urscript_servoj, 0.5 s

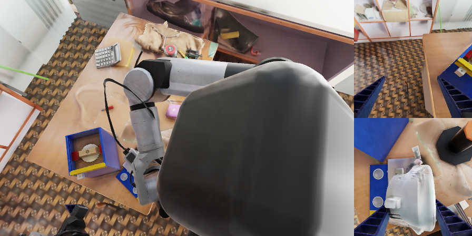R joints -88 -17 98 -111 -54 89 57, 264 -14 75, 38 -18 -91, -43 -90 0, 73. L joints -9 8 8 -137 14 83 93, 443 222 226, 80 -12 -58, -14 -99 0, 103. Camera 131 17 889, 9 -31 -95, -96 -29 0
servoj([-1.5272, -0.2994, 1.7028, -1.9332, -0.9377, 1.5458, 0.9918]) # right
rq_move(75) # right
servoj([-0.1517, 0.1469, 0.1323, -2.3871, 0.2474, 1.4534, 1.6199]) # left
rq_move(0) # left

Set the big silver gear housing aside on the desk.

servoj([-1.5592, -0.3179, 1.6621, -1.9786, -0.9821, 1.5785, 0.9932]) # right
rq_move(177) # right
